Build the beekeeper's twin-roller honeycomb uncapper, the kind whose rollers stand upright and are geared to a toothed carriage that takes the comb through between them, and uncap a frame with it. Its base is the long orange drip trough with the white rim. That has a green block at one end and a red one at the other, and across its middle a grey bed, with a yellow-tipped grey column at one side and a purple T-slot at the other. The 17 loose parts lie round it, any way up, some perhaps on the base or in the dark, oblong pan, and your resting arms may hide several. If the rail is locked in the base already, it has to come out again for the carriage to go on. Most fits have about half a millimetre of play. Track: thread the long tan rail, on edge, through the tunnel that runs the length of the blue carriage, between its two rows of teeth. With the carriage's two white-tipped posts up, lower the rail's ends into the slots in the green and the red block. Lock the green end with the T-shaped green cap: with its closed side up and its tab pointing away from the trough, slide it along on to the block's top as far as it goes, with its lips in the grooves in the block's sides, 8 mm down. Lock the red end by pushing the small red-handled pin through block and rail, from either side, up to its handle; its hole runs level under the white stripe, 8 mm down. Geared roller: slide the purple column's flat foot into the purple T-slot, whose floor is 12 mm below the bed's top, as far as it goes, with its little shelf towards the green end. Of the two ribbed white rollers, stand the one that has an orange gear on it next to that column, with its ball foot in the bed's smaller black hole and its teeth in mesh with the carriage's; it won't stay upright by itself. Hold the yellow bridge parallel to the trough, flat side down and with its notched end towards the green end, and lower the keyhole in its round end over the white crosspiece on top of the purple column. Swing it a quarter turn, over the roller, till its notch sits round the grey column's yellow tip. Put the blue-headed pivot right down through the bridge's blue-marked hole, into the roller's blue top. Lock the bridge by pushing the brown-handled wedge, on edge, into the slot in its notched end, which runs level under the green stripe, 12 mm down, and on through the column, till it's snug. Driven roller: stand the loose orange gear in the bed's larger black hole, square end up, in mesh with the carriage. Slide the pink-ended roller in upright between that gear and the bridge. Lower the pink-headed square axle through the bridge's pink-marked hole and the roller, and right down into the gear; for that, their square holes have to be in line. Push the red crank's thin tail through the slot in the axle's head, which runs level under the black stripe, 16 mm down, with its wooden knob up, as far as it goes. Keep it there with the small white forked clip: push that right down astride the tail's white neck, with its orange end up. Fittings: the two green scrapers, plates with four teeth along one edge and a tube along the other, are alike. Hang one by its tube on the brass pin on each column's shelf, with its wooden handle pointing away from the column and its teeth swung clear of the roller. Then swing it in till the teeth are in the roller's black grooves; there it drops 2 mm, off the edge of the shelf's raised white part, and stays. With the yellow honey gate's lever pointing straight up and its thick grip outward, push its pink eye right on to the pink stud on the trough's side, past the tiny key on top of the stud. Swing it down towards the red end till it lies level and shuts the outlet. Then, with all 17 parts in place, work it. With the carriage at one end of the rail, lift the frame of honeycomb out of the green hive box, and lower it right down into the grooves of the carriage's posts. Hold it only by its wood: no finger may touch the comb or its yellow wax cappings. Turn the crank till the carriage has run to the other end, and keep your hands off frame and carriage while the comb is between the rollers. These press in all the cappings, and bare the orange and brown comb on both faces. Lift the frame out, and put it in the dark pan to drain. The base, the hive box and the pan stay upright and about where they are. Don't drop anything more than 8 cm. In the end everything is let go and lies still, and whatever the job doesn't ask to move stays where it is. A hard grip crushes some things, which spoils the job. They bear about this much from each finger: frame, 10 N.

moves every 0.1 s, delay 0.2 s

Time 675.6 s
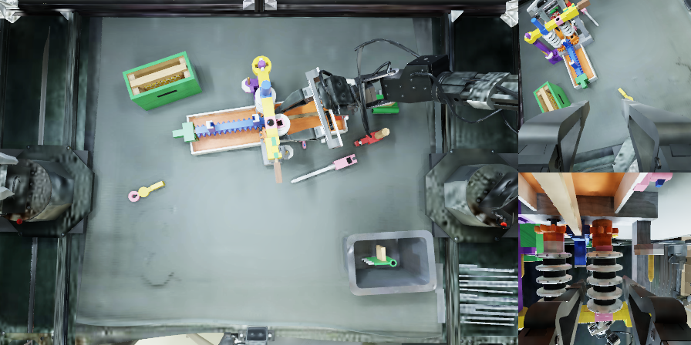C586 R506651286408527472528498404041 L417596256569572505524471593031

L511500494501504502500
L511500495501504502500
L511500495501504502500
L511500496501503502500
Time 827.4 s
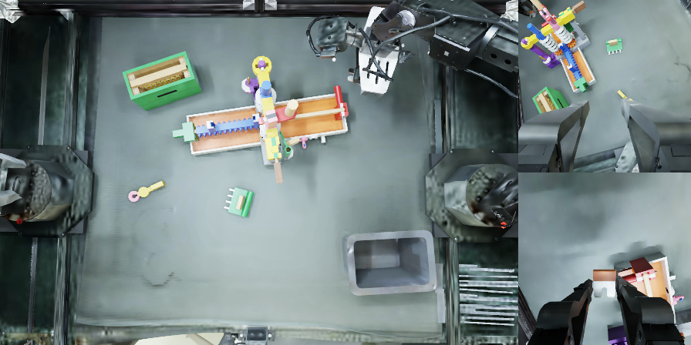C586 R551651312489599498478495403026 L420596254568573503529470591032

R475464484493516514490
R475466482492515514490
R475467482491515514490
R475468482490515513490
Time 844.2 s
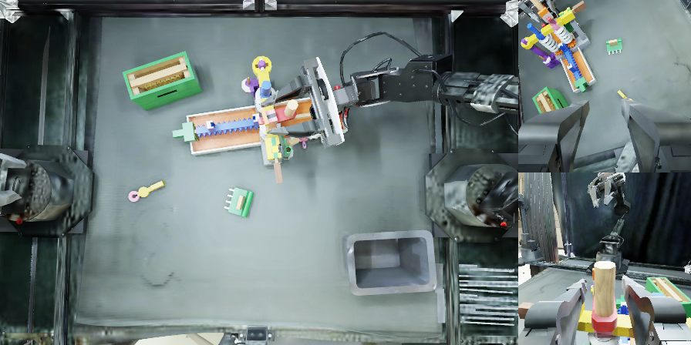C586 R502623280404497473472500596040 L420596254568573503529470591032

R514499504 L507503505503503503500
R514499504 L509504505503504504500
R524497508 L516505513503503506500
R519495504 L513501507502504504500
R527494506 L516502508503505504500
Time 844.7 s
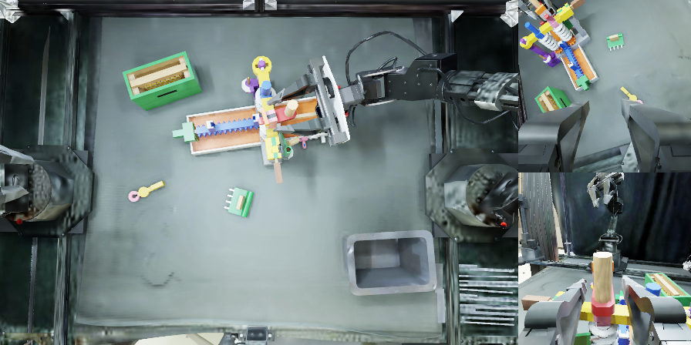C586 R506624282404498473473502596040 L423598256564576502535467588032

R534494506501498501500 L519504506505508505500
R539495508 L522505508506509507500
R529489491502493499500 L525506508507510507500
R518484473503487498500 L528508508508511507500
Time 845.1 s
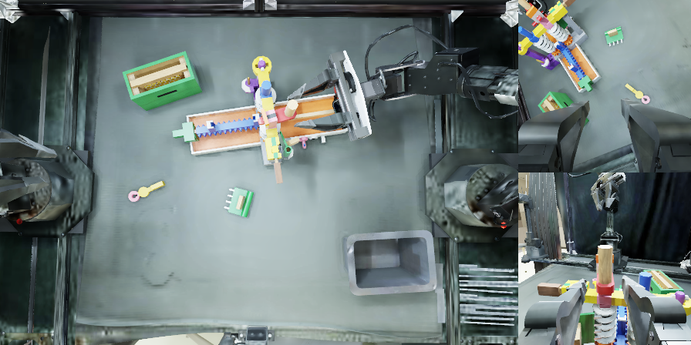C586 R517624285404498472472500596040 L429600259558581502545466583032

R510485469503486498500 L523506505506509505500
R508486466503485497500 L524507503507511505500
R508486461504483495500 L526508502508513506500
R506488467504486496500 L522506500507510505500
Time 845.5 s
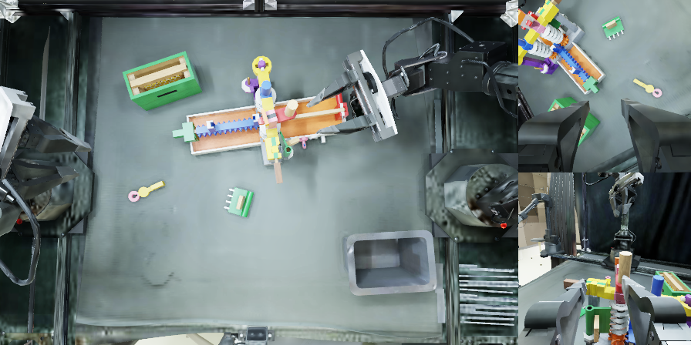C586 R523620277408502460460499592040 L437604262550586502557465574032

R507488467505486496500 L523508499507511504500
R509487465506485495500 L527510498509513505500
R507488472506487496500 L522507498507510503500
R509489471507487495500 L523509495507511504500
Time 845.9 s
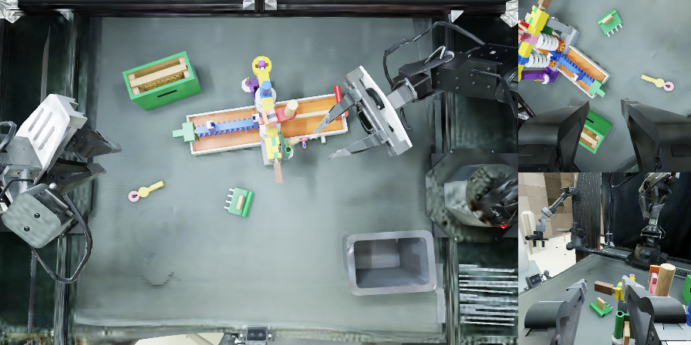C586 R526617265417510445445499583040 L446610263543590504570464561032

R512490467509485493500 L527512494508514504500
R509491475507489495500 L520508494507511503500
R511493475509489494500 L522509493507511503500
R514493473511488493500 L526513492509514504500
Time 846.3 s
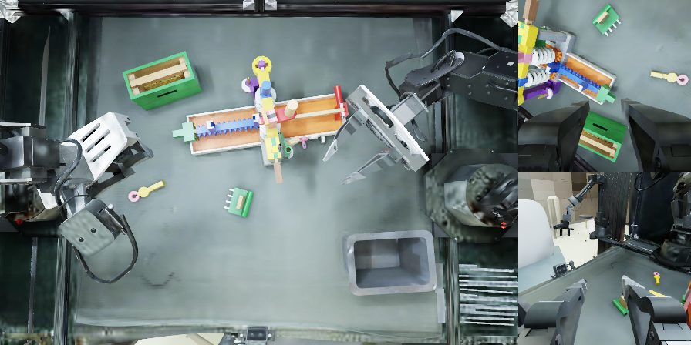C586 R530614255428521434432497574040 L454615262536593506581466548032

R510494479509491495500 L520508492506511502500
R512495480510491494500 L520509490506511502500
R516495479512491492500 L523513489508513503500
R512495484510493495500 L518509490506511502500
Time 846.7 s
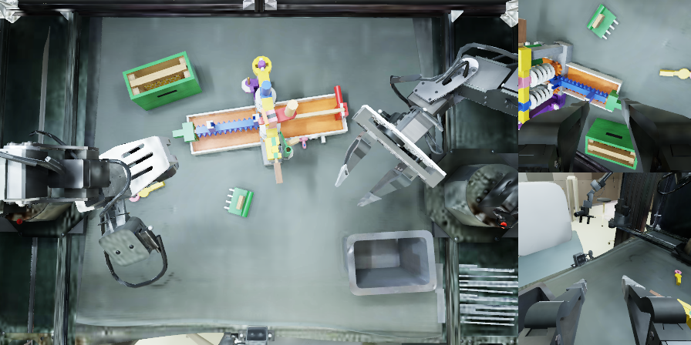C586 R535613247438533429424497565040 L461621260531595509588468534032

R513495486512494495500 L519510488506512502500
R516496486514494493500 L522514487508514502500
R512495489512495495500 L518511487506512501500
R513495491513496496500 L518512485506512501500
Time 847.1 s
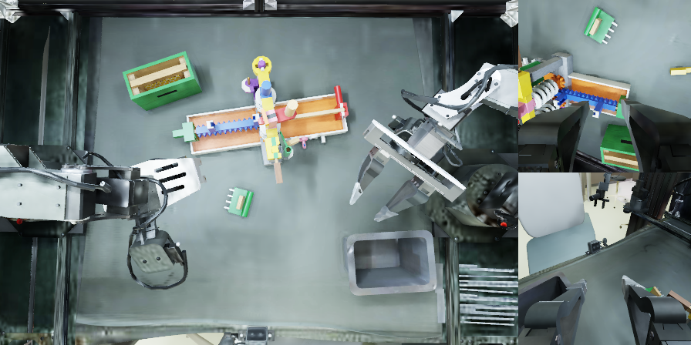C586 R542613240447548430419496558040 L468629257526596513594472518032

R516495493516497495500 L520515486507514502500
R512494494513497497500 L517511486506512501500
R512493497514498498500 L517513485506512501500
R514492500516500497500 L519517484507513502500
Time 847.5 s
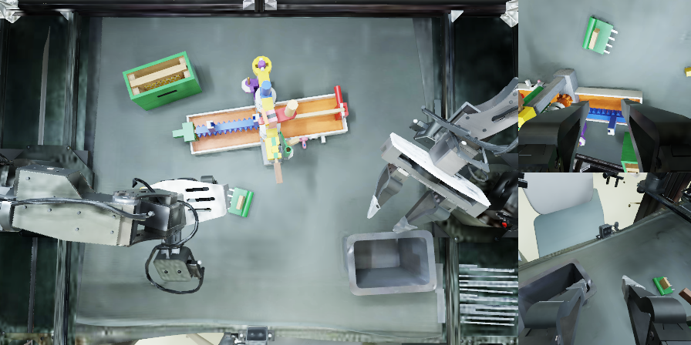C586 R548612236454562436416492553040 L474637252524596516597476501032

R512492500514500498500 L516513485506512501500
R511490501514501500500 L515515484506512501500
R512489505516503500500 L517517484506513501500
R510489505515503501500 L515516485505512501500
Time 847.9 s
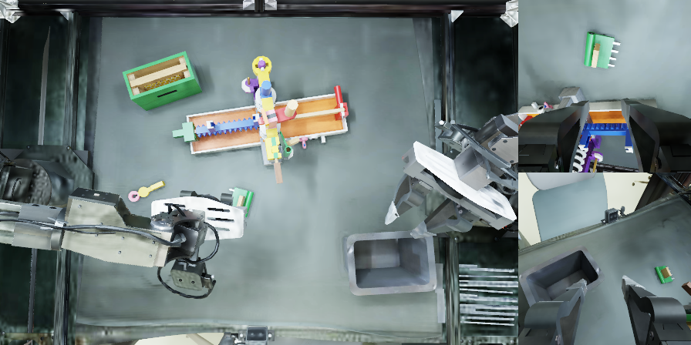C586 R553611235456573447415487552040 L480645248522595520597481486032

R512486507516505503500 L513514489504509500500
R514481510518507504500 L512514494503507499500
R515475514519509507500 L510509497501505498500
R515473516518509509500 L507504499500503498500
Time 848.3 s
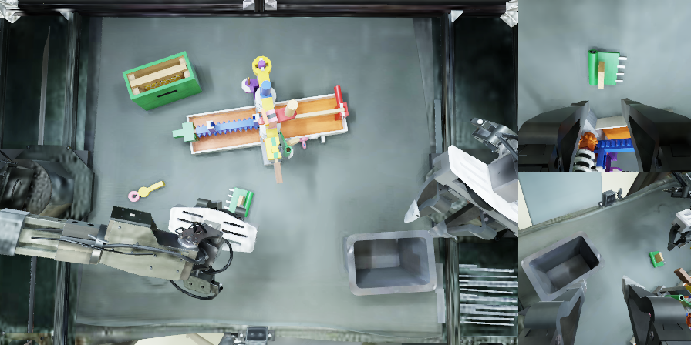C586 R559608236453581465419476554040 L484655245520595523596486474032

R513472517515510510500 L503502500500501499500
R511474515512509510500 L500502500
R508477513510507508500 L499500501500500500500
R503482509507505506500 L499498501
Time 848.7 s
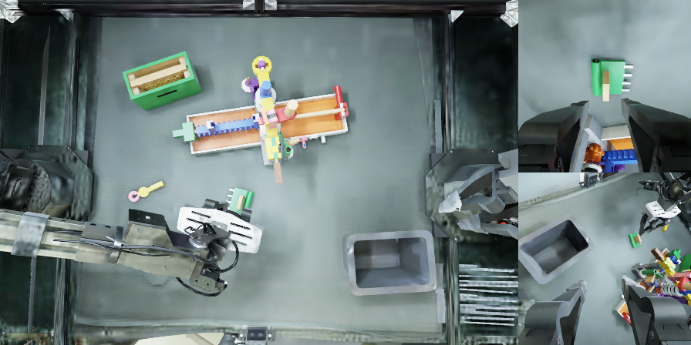C586 R566601241442580485429459557040 L485659244520595523595487472032

R501485507505503506500 L498495500
R501486507504503506500 L499493500
R500486508503504505500 L499493501
R499487506503503504500 L499493501
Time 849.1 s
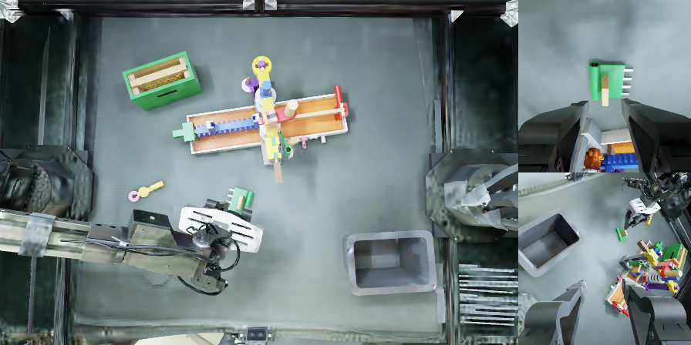C586 R569597243436577493435451557040 L485660244519595523595487472032

R499488505503503504500 L499493501
R499489504503502504500 L499493500
R498488504503501504500 L499493500
R498488505503502504500 L499492501
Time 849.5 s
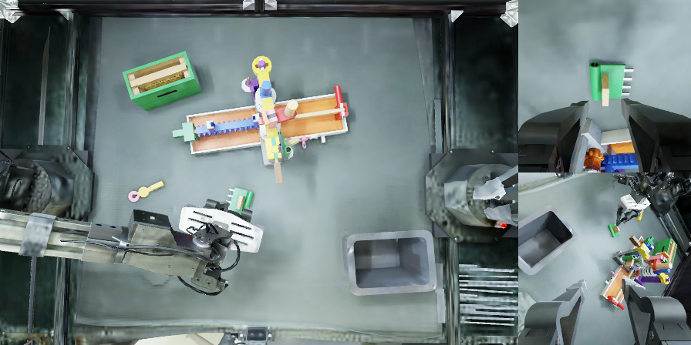C586 R570595244433575497438447559040 L485660244519595523595487472032

R497490504502502503500 L499492501
R497492501 L499492500
R496493502 L499492500
R496494502 L499492501
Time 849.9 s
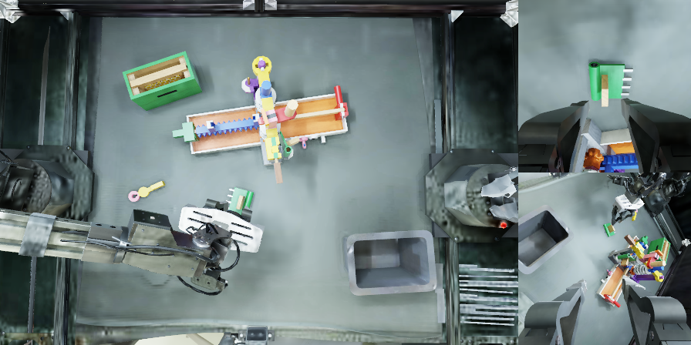C586 R571594245432573499440445559040 L485661244519595523595488472032

R496495502 L499492501
R496495501 L499492501
R495494502 L500492501
R495494501 L500492501
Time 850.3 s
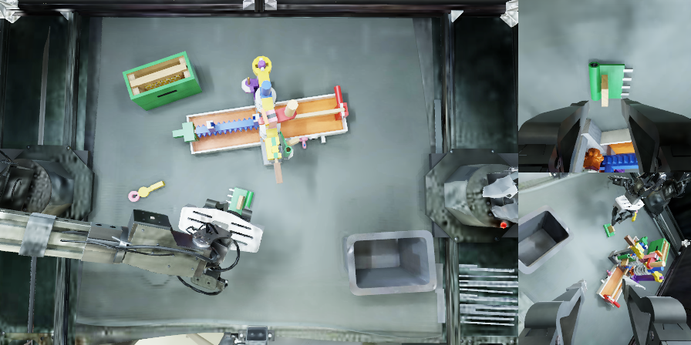C586 R571594245431573499441445559040 L485661244519595523595488472032

R495495501 L500492500
R495495501 L500492501
R495495501 L500492500
R495495501 L500492500
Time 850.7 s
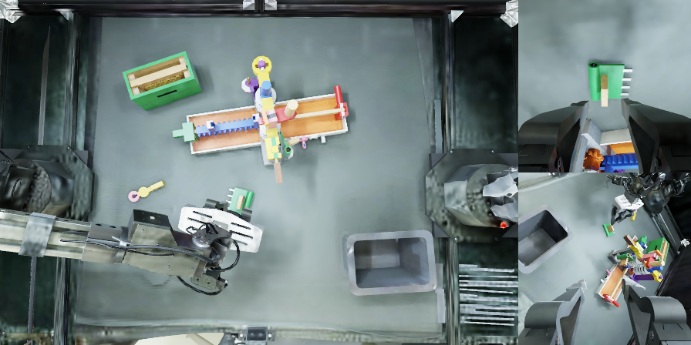C586 R571594245431573499441445559040 L485661244519595523595488472032

R495495502 L500492500
R495495501 L500495500
R495495502 L500496500
R495495502 L500495500
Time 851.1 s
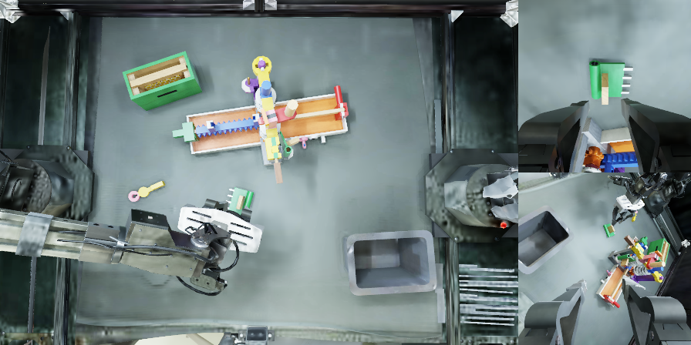C586 R571594245431573499441445559040 L485660244520595523595487472032

R495495501 L500496500
R495495502 L500496500
R495495502 L500496500
R495495501 L500496500
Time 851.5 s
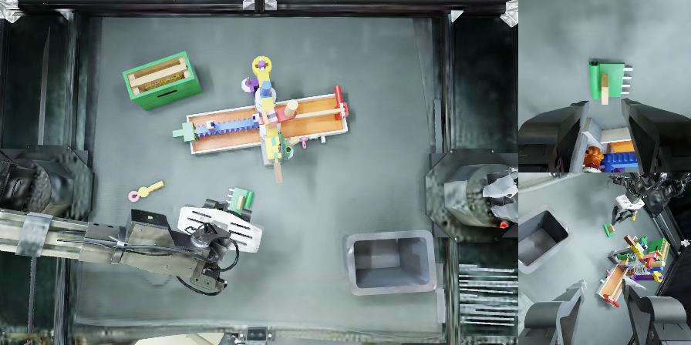C586 R571594245431573499441445558040 L485660244520595523595487472032

R495495502 L500496500
R495495502 L500497500
R495495501
R495495501
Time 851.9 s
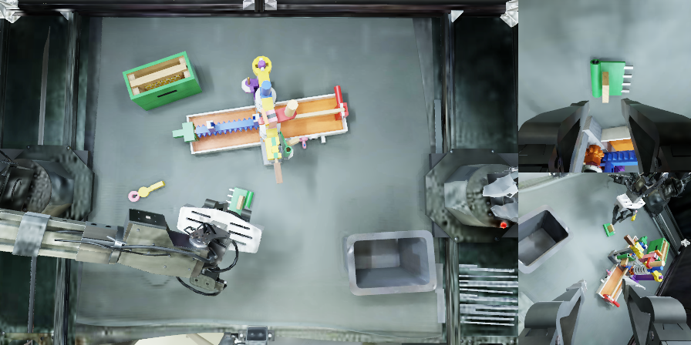C586 R571594245431573499440445559040 L485659244521595523595486472032

R495495502
R495495501
R495495501
R495495502
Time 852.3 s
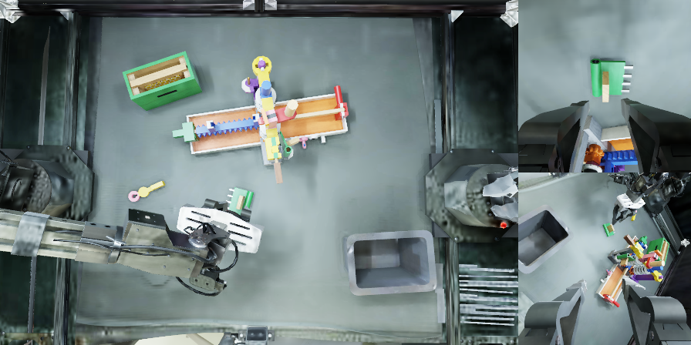C586 R571594245431573499441445559040 L485659244521595523595486472032

R495495502
R495495502 L501503501
R495495502 L501505501
R495495501 L501507501
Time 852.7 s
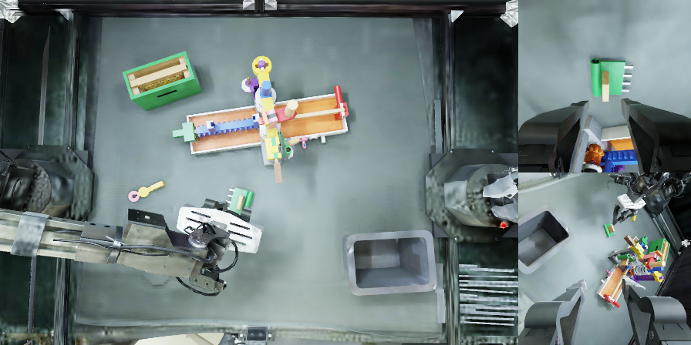C586 R571594245431573499440445559040 L485659244521595523595486472032

R495495502 L501509502
R495495502 L501511503
R495495501 L501512503
R495495501 L500513503
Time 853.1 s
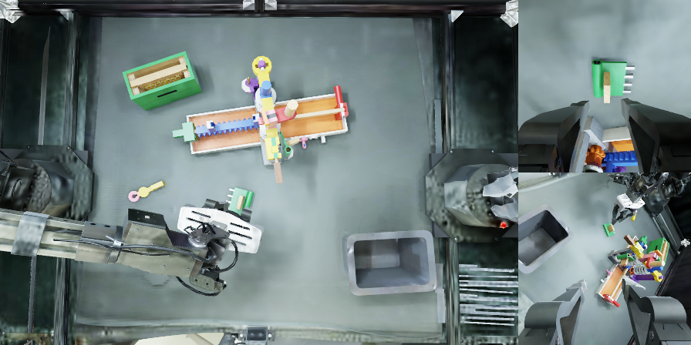C586 R571594245431573499441445559040 L485659244522595522595485471032

R495495501 L500513503500499502500
R495495501 L501512504
R495495501 L501512504
R495495501 L501512504
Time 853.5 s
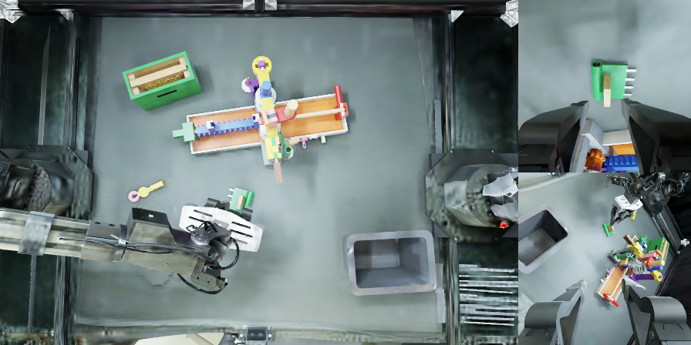C586 R571594245431573499441445559040 L486661245521595523595486471032

R495495501 L501512503
R495495501 L501513503
R495495502 L500514503
R495495501 L500514504
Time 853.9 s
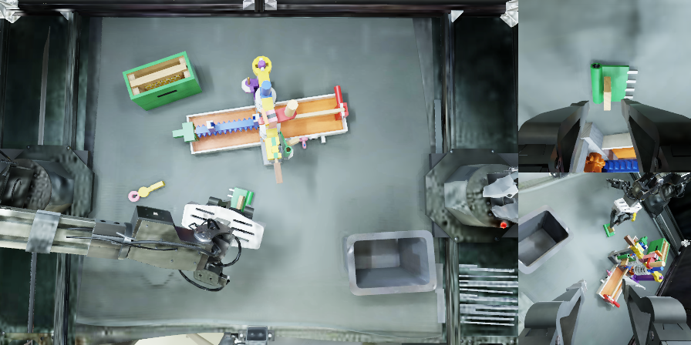C586 R571594245431573499441445559040 L486664245521595522595485472032

R495495501 L500511504
R495495501 L500511503
R495495501 L500512503
R495495501 L500513504
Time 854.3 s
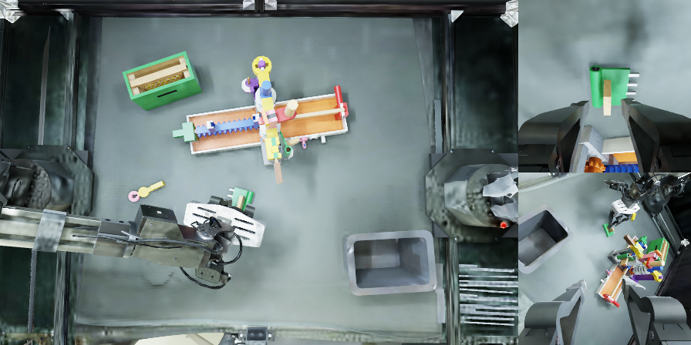C586 R571594245431573499441445559040 L487665246521595522595486471032

R495495501 L500511503
R495496501 L500510503
R497498500 L499510503
L499510503
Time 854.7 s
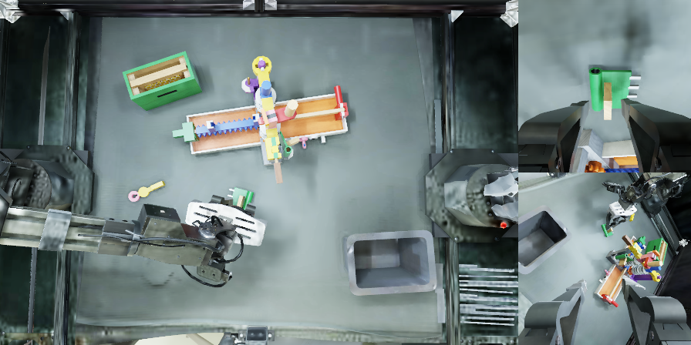C586 R570593245431572499441444559040 L487667246521595522595486471032

L500510503
L500508503
L499507502
L499507502
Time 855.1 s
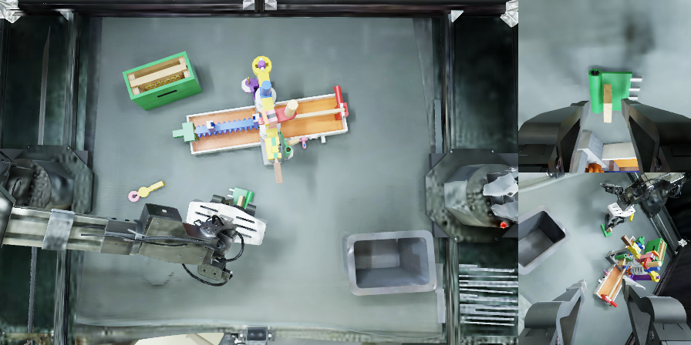C586 R570593245431572500441444558040 L487668246521595522595486471032

L499507502
L500506502
L499507502
L499507503
L499506502
L499506502
L499506502
L499505502
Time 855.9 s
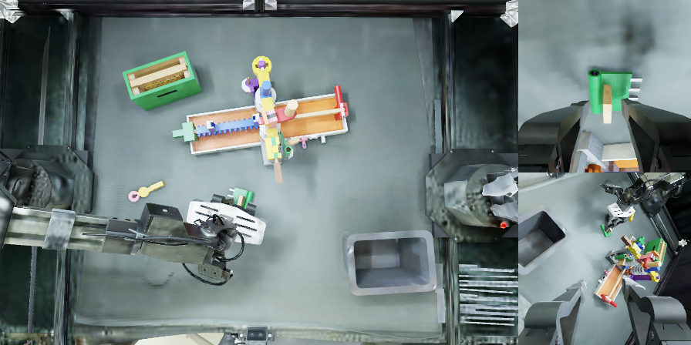C586 R570592245431572500441444558040 L487669246521595522595486471032

L500503501
hold
hold
L500501500500499501468
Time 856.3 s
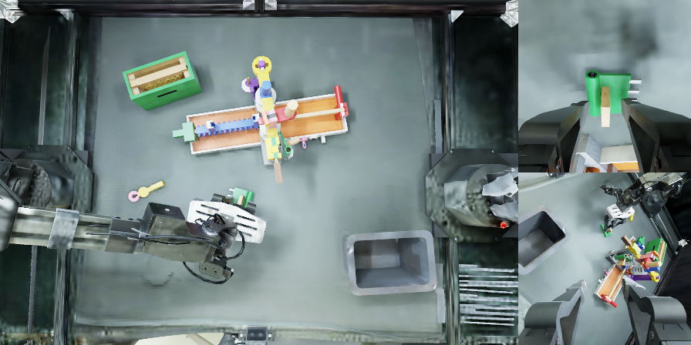C586 R570593245431572500441444558040 L487670247520595523595487472032

L500501500500499501468
L500501500500500500483
L501500500500500500493
L501500499500500500494
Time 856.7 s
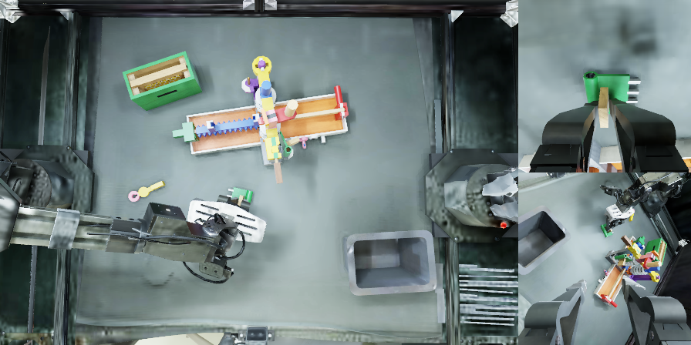C586 R570593245431572500441444558040 L487670247520595523595487472008

L500500500500500500494
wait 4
L500484499
L500468500
L499451507499497495494
L498441513498494489494
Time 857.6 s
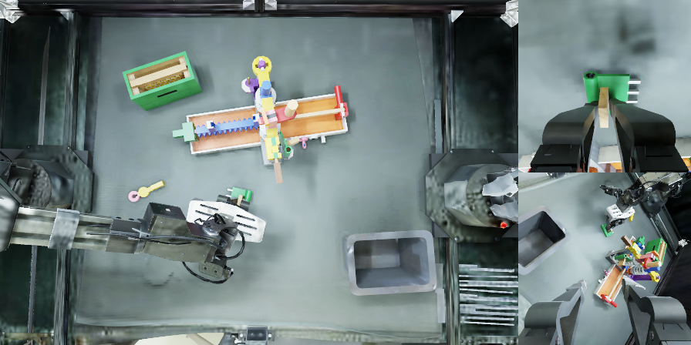C586 R570593245431572500441444558040 L486668247518596524596489473007

L498448523498490485494
L497460529498487484494
L498470532498486483494
L500474531498486483494
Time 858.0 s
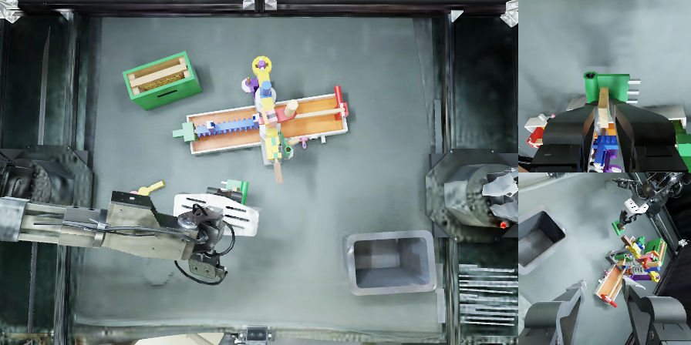C586 R570592245431572500441444558040 L485651254528593524596475484007

L501477530497486483494
L500479530497487483494
L500480530497487482494
L500481529496487482494
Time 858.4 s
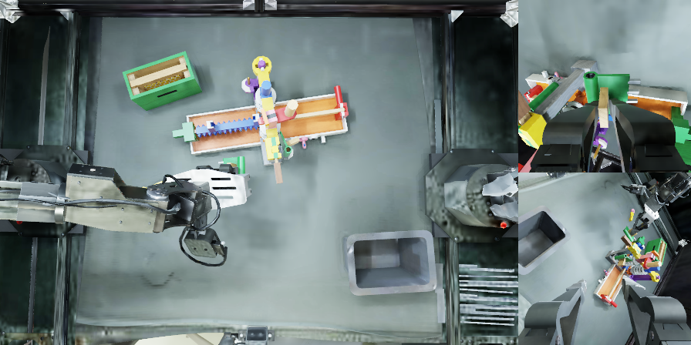C586 R570592245431572500441444558040 L484645265541587527590456502007

L500482528496487483494
L499483528496487483494
L499483527495488482494
L498484526495489482494
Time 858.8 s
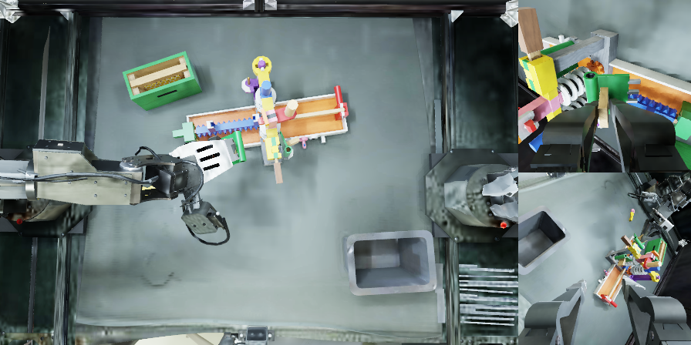C586 R570592245431572500441444558040 L483640275553579532577440520007

L498485524494489482494
L497485523493490482494
L497486521493490482494
L497487522492490482494
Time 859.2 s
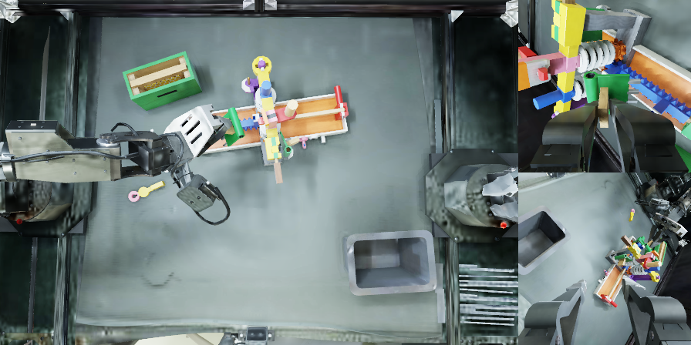C586 R570592245431572500441444558040 L482636283564569534559428536007

L497489519491492483494
L497488518491492483494
L496490516489493483494
L496491514489494483494
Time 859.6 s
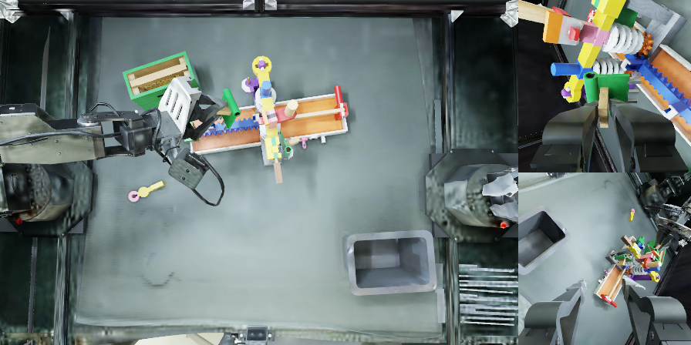C586 R570592245431572500441444558040 L480633291573559536537423552007

L496492512488494483494
L496492511487494484494
L496494508485495484494
L496495507484496484494
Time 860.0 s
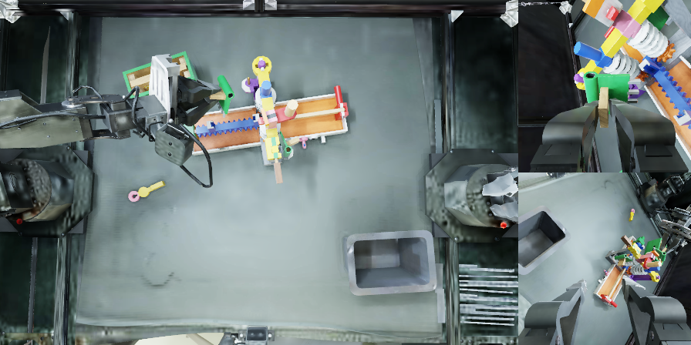C586 R570592245431572500441444558040 L478631296580549534517426565007

L496497506484498486494
L496497505484499487494
L497500503484500488494
L498503502483500489494
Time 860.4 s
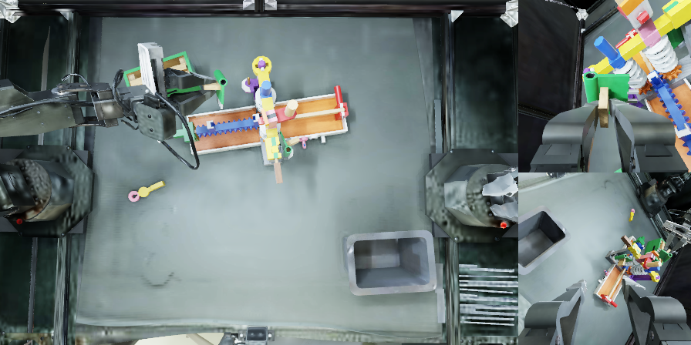C586 R570592245431572500441444558040 L477629298587540529501440580007

L499506501482500490494
L499507501481500491494
L500508502480501492494
L502508503480502492494
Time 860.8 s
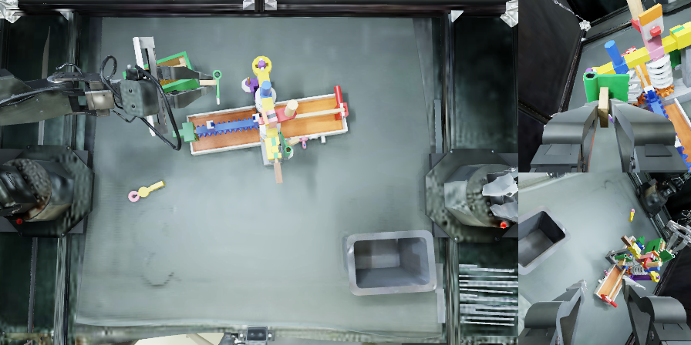C586 R570592245431572500441444558040 L476630299592534522493460591007

L505511505480502493494
L508510506480502493494
L515511509485501495494
L518510510491501496494
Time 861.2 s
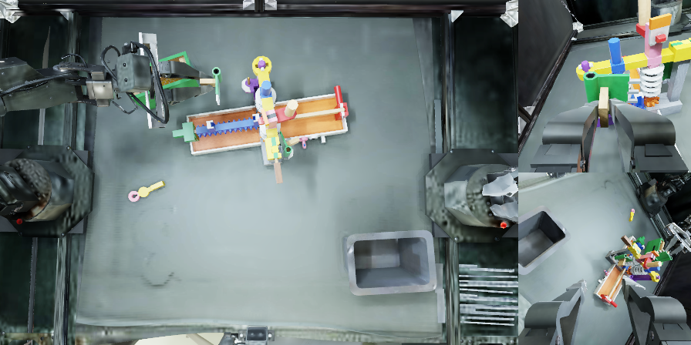C586 R570592245431572500441444558040 L476634300594531512492486599007

L518510509494501497494
L516507508496501498494
L512502506497500498494
L511501504
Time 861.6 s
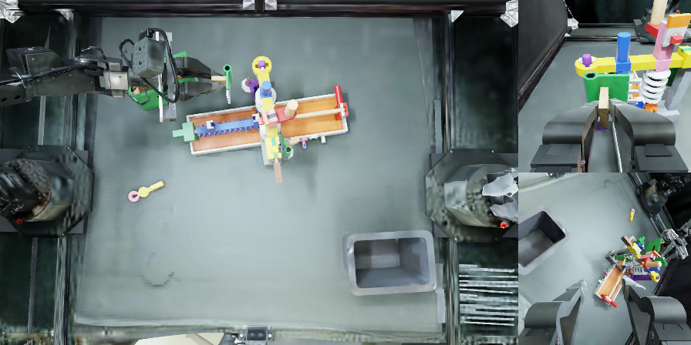C586 R570592245431572500441444558040 L481639303595530508492496600007

L511501502
L511501501
L511500499
L511500498
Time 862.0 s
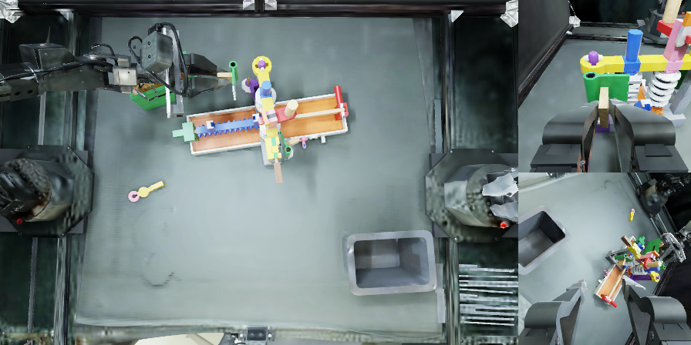C586 R570592245431572500441444558040 L483640305595530509490499600007

L511499498
L511500498
L510499498
L508499497
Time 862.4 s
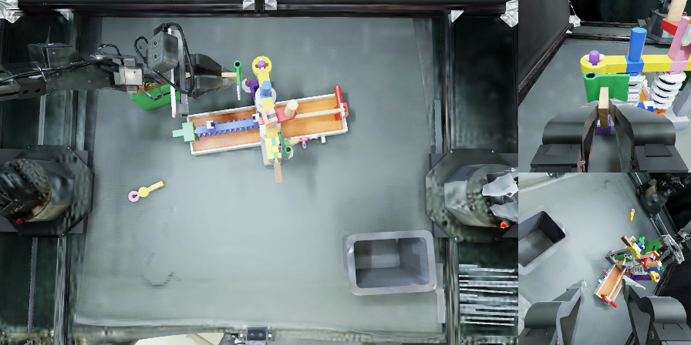C586 R570592245431572500441444558040 L485641305595529509490499600007

L507497497
L506497498
L506496497
L505497497
